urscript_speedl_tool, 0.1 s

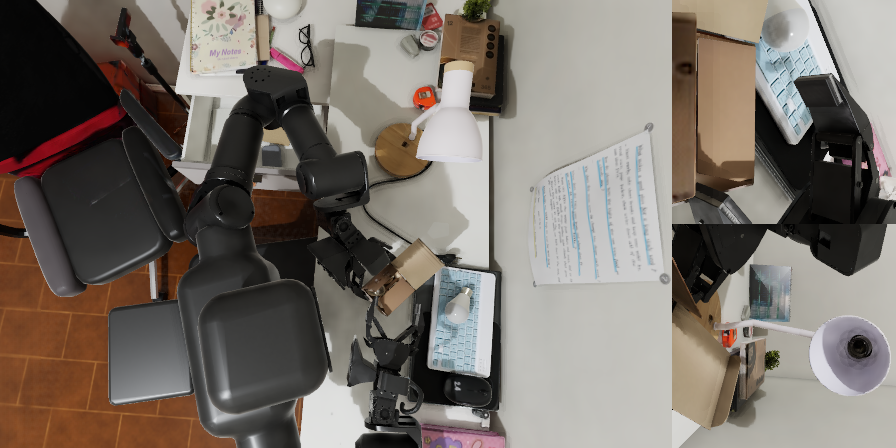R 131 756 -21, 20 4 98, 98 -4 -20, 81. L 106 823 14, 53 60 -60, -75 0 -66, 87. Camera 916, 0 98 19, 100 0 0

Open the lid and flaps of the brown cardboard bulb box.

speedl(in_tool([0.025, 0.010, 0.057, 0.14, -0.03, -0.30]), a=5) # right
rq_move(59) # right
speedl(in_tool([0.000, 0.000, 0.000, 0.00, 0.00, 0.00]), a=5) # left
rq_move(80) # left
